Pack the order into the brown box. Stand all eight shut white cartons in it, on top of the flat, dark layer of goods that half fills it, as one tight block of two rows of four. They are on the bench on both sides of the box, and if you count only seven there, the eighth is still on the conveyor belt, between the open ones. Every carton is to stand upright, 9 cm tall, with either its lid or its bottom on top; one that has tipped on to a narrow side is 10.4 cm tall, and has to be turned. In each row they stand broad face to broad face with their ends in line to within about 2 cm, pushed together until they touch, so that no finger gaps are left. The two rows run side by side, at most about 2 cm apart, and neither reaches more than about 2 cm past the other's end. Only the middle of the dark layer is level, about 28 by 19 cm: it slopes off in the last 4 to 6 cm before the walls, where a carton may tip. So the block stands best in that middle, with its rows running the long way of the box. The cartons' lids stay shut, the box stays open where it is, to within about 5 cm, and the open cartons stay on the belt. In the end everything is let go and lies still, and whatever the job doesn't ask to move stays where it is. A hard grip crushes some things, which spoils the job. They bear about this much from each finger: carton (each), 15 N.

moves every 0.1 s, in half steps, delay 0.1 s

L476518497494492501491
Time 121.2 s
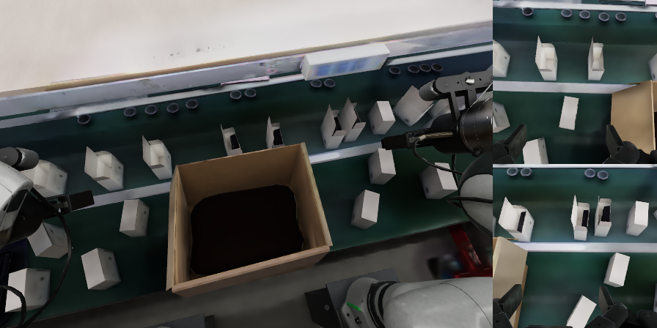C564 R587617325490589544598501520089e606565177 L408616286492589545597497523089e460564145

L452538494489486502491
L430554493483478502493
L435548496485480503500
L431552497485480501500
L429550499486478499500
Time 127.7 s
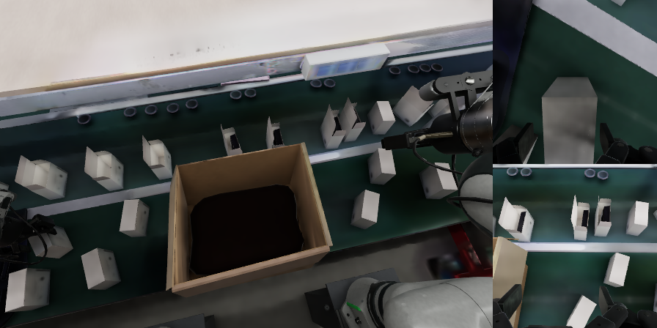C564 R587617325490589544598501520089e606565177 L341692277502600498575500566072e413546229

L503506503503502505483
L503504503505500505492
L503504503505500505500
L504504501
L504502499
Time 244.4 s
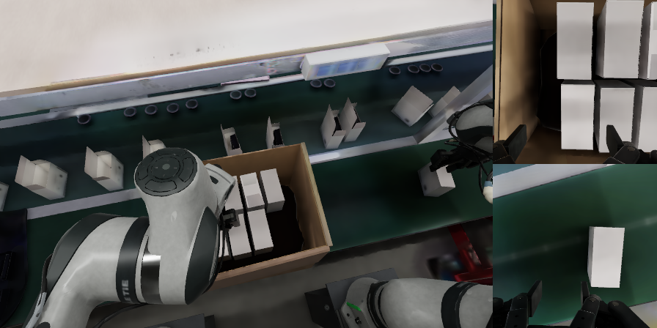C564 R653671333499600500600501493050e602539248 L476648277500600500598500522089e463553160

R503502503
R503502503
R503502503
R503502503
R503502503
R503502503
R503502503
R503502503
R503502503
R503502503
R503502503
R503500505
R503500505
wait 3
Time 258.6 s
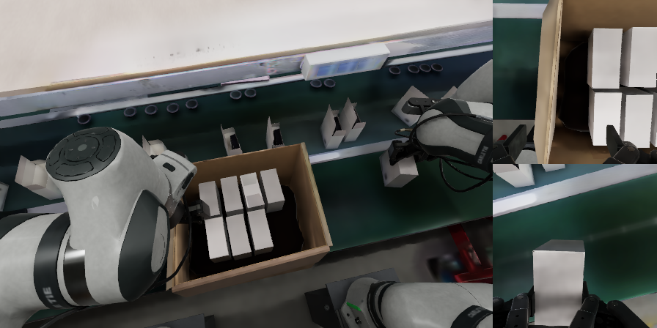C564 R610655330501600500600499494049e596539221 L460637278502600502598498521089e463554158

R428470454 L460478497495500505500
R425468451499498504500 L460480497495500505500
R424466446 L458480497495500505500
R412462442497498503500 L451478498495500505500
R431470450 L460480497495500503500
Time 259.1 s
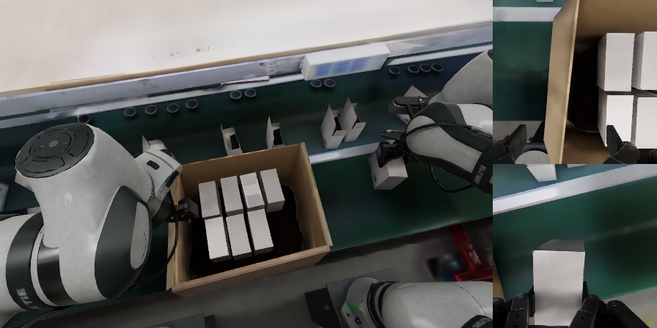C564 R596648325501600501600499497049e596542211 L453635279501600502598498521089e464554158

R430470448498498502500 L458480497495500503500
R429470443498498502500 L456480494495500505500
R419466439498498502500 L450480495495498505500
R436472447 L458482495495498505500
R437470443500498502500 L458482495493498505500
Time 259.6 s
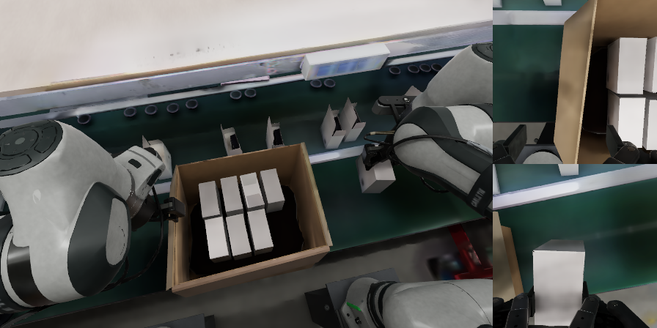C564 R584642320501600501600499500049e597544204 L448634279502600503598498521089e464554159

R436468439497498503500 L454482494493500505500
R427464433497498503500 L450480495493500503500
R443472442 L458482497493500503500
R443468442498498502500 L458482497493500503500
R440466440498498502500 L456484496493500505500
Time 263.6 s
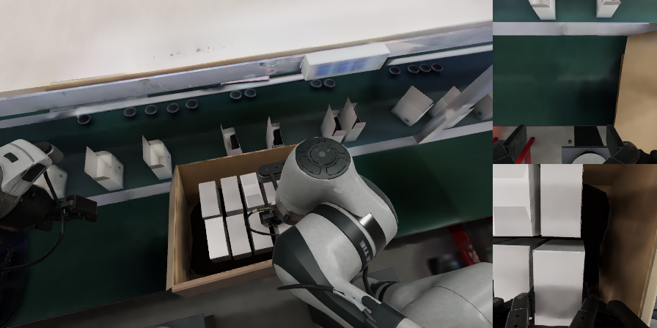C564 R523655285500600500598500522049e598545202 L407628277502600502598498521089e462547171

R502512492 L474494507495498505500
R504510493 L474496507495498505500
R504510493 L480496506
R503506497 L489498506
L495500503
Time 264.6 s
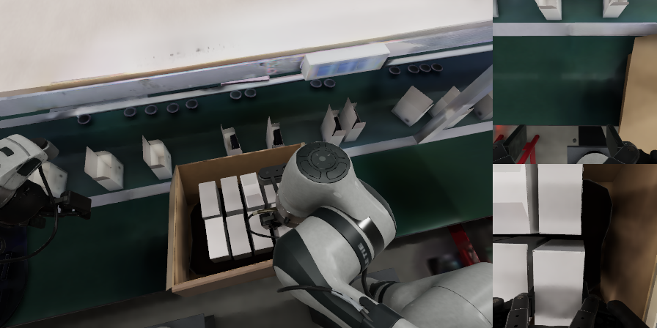C564 R523657285500600500598500521049e598545202 L403627278500600500598500521089e461545174

L503498497
L503498497
L503498497
L503498497
L503500497
L503500497
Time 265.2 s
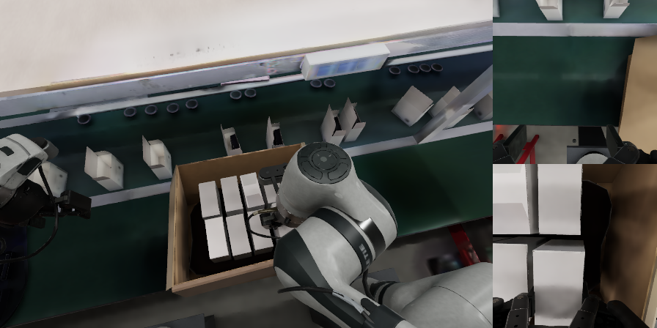C564 R523657285500600500598500521049e599545202 L403627278499600500598501522089e461545174

L503502497
L501502496
L501504496
L501504496
L501504496
L501504496
L501502496
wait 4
R497512503
R492526508
R489536512
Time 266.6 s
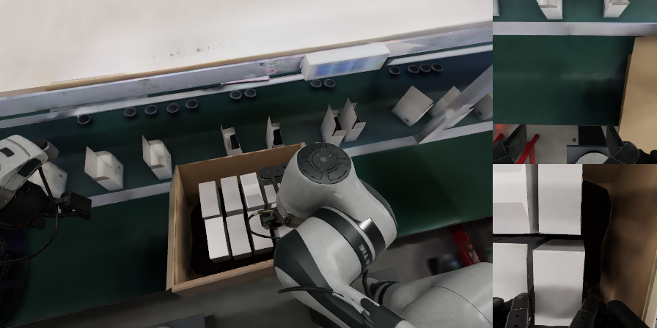C564 R523657284500600500598500521049e598545202 L403627278499600500598501522089e462546173

R488542516
R489542514
R491540514
R493532513
R494528511
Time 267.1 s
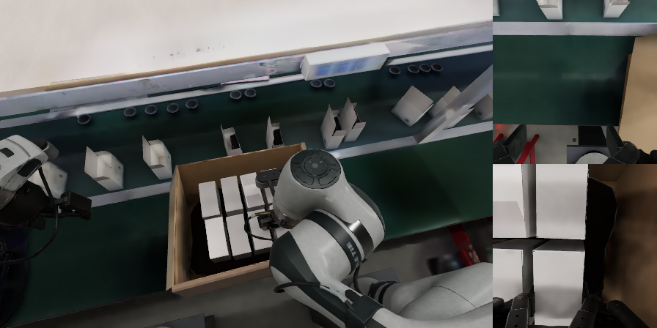C564 R522663285500600500598500522049e596543206 L403627278499600500598501522089e462546173

R495518511500500500507
R495512511502500500507
R495508511502500500506
R495506511
R498506510
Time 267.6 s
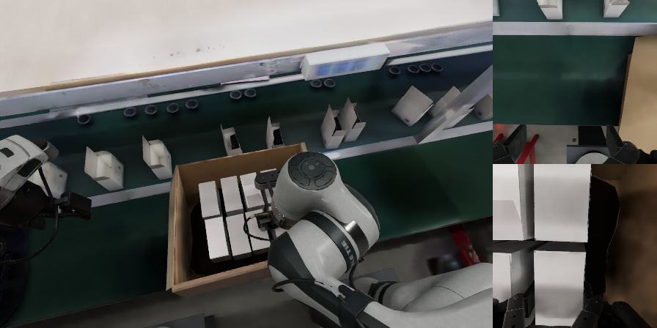C564 R522665285500600500598500522056e594542209 L403627278499600500598501522089e462546173

R498506510
R498506510
R499504506
R499502504
hold
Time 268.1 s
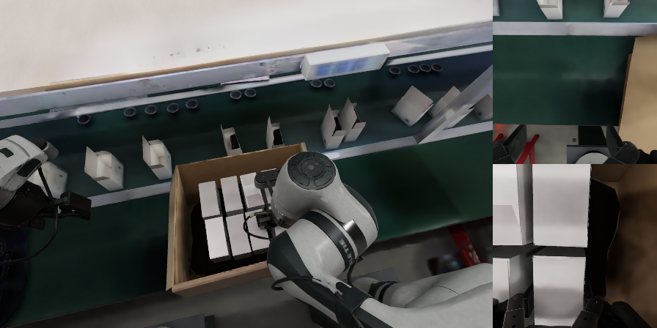C564 R522666286500600500598500522056e593542209 L403627278499600500598501522089e462546173

R500464502
R500430502
R500422500500516500500
R506424499498534498500
R511438498498548498500
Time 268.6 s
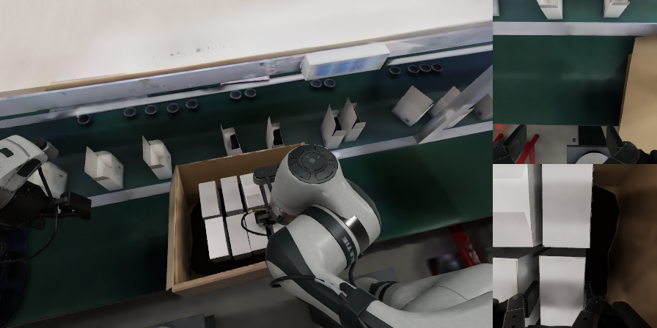C564 R521661287499600501598501519056e594543207 L403627278499600500598501522089e462546173

R511448496498556498500
R510456494497558497534
R508460493494560499534
R507462495492560498531
R509464498492560500521
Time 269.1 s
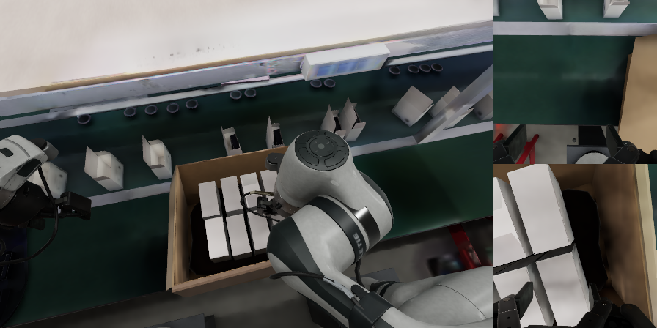C564 R522654289499600501599501487073e594545202 L403627278499600500598501522089e462546173

R508468502492560500512
R509472504492560500500
R509476504492560500500
R509480506490562500500
R509482506491562502500
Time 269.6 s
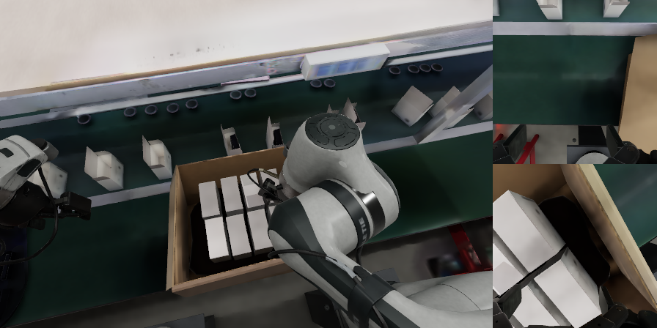C564 R524651293497600499589502454090e591546200 L403627278499600500598501522089e462546173

R509484506491560502500e475508484
R509486506491560502500
R509486506491560502500
R509486506491560502500
R509488504491560504500
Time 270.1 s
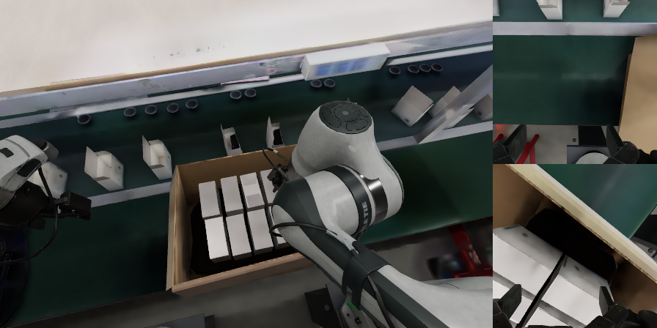C564 R526651298494600497564502423090e587546200 L403627278499600500598501522089e462546173

R507490504493558505500
R508490502493554505500
R506492499495544503500
R508494500495544503500
R508496500497544503500
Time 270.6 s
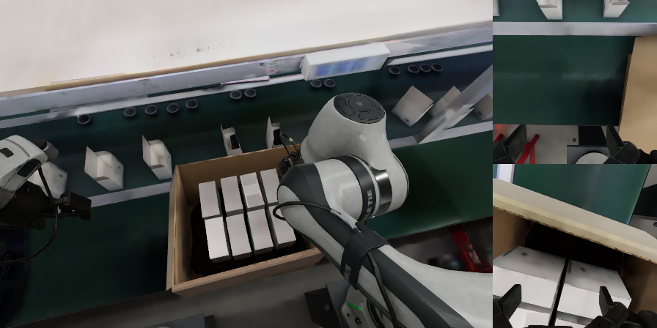C564 R528651301490599497541501409090e584546200 L403627278499600500598501522089e462546173

R508496500498542502500
R507496497498530502500
R503496495500520500500
R502496492500514500500
R500496490500510500500
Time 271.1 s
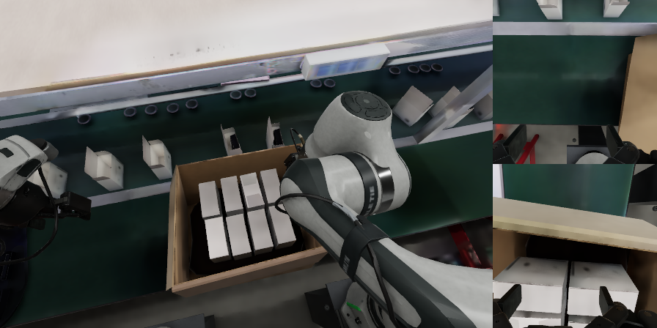C564 R529651302489599497526500403090e582547199 L403627278499600500598501522089e462546173

R500494490500508500500
R500494490500508502500
R502494490500506500500
R502496490
R500498492
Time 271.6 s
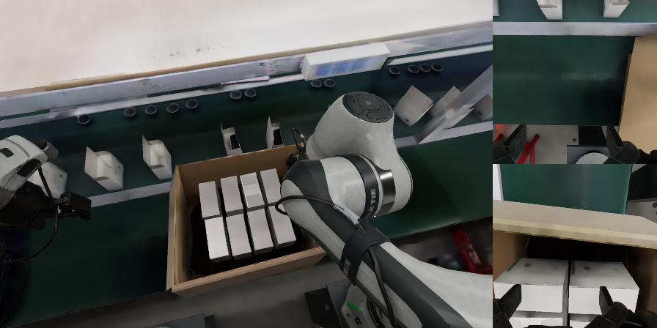C564 R529651302488599498522501402090e582547198 L403627278499600500598501522089e462546173

R500498492
R499500494
R499500496
hold
hold
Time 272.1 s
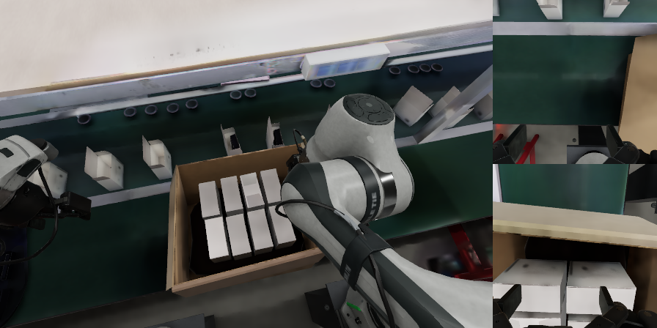C564 R529650301489599498521500402090e582548197 L403627278499600500598501522089e462546173

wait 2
R498530502
R498560502
R499586504
R500602508
R500608510
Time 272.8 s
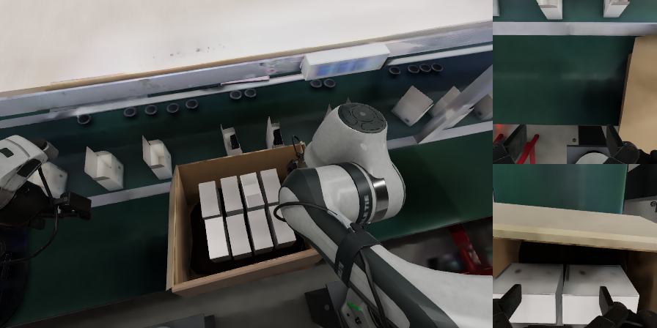C564 R529657300489599497520499402090e581547200 L403627278499600500598501522089e462546173

R498590510
R497576512502494502500
R497564514503494503500
R497548514503496503500
R497538514503496503500
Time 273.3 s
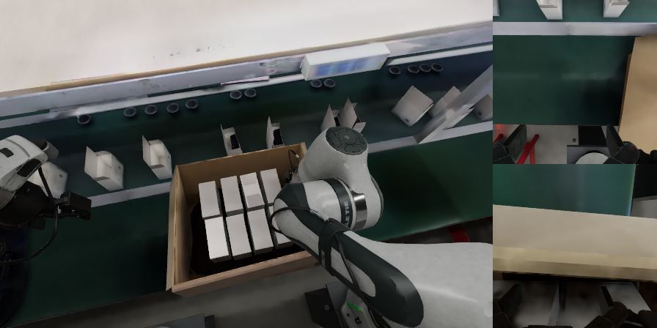C564 R529672300489599496520498402090e580543210 L403627278499600500598501522089e462546173

R489524512503496505500
R483514511503494505500
R477508509505494505500
R469506510505494503500
R465504509505494503500
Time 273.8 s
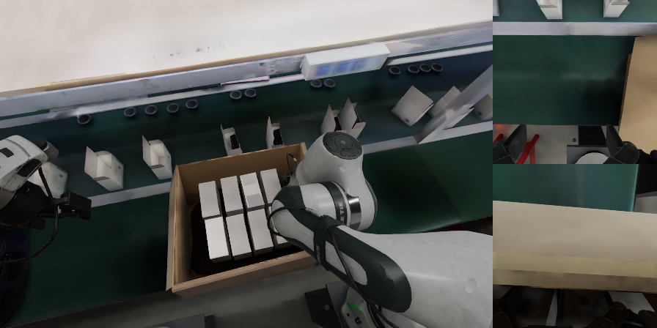C564 R528675299488599495519498402090e579541214 L403627278499600500598501522089e462546173

R459502507503496503500
R457502507
R457502507e486498519
R456502507e486498519
R457502507
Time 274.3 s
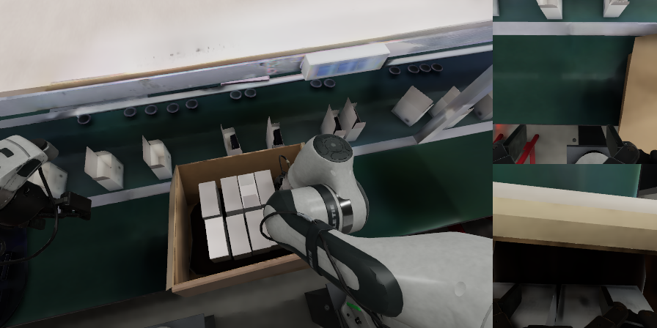C564 R522675298487599495521498402090e578541215 L403627278499600500598501522089e462546173

R459502507
R457502509
R463502510
R467502511
R475502513
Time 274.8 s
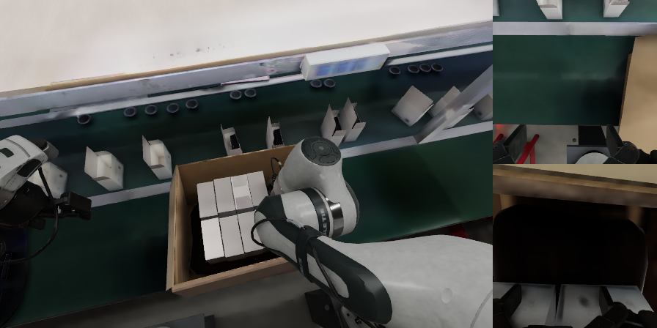C564 R518675297488599496521498402090e577541216 L403627278499600500598501522089e462546173

R481502514
R492488517
R502472519
R506426518
R511382515
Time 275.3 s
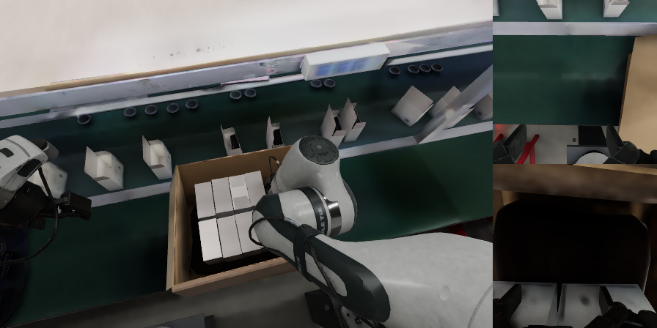C564 R517674297487599496521499402090e577542215 L403627278499600500598501522089e462546173

R514346509
R515328505507494497500
R499328494507494497500
R480334487507496495500
R467340483505498495500
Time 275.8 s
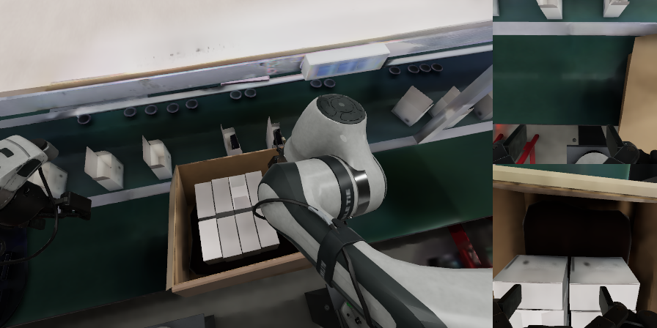C564 R516648300485599496521499402090e580546201 L403627278499600500598501522089e462546173

R459344483
R474390488
R491436496
R506474499
R514492501
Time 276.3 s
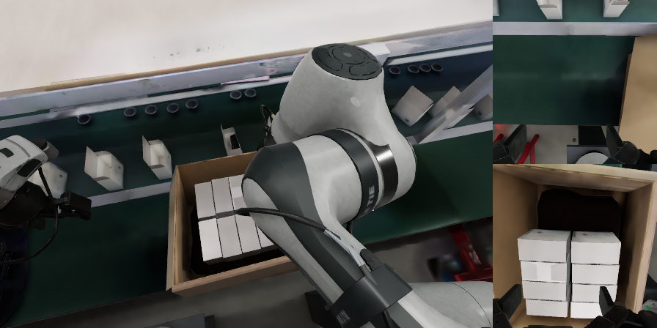C564 R509626297485599498522502402090e581549195 L403627278499600500598501522089e462546173

R514494501
R512494503
R508494502
R502496500
hold
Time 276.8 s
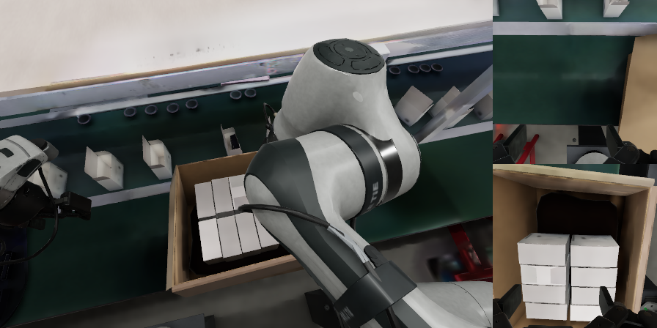C564 R510626297487599498522501402090e581549196 L403627278499600500598501522089e462546173

hold
hold
hold
hold
hold
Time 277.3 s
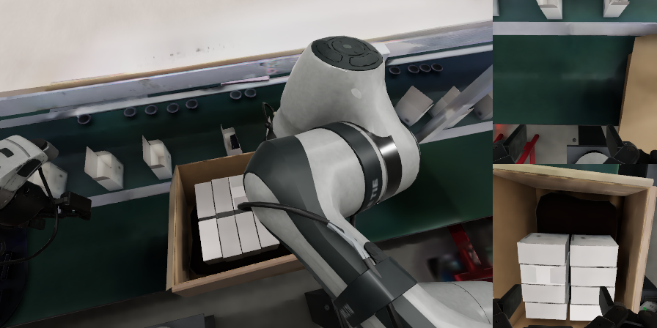C564 R510625297487599497522500402090e582549196 L403627278499600500598501522089e462546173

hold
hold
hold
hold
hold
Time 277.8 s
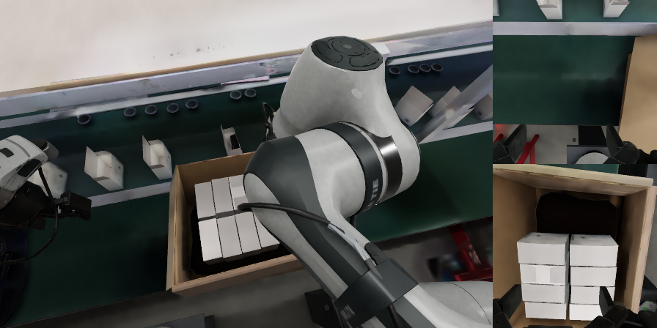C564 R510625297487599497522500402090e582548196 L403627278499600500598501522089e462546173

hold
hold
hold
hold
hold
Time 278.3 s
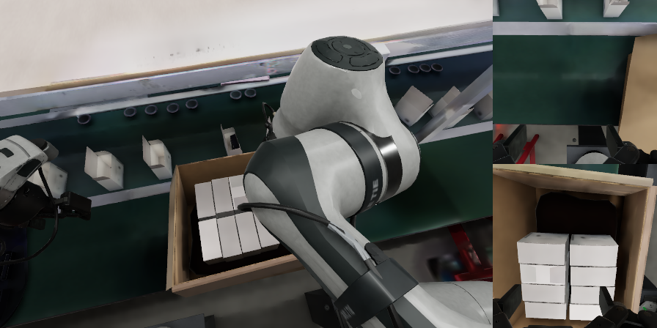C564 R510625297487599497522500402090e582548196 L403627278499600500598501522089e462546173

hold
hold
hold
hold
hold
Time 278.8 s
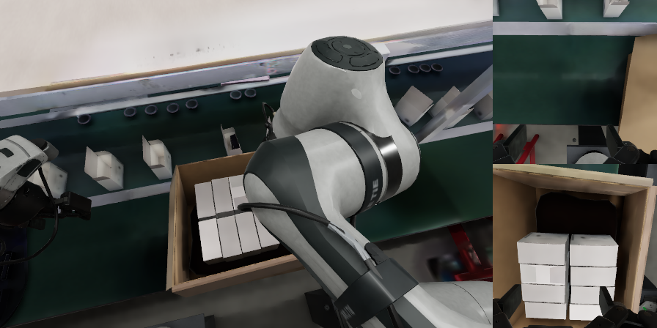C564 R510625297487599497522500402090e582548196 L403627278499600500598501522089e462546173

done
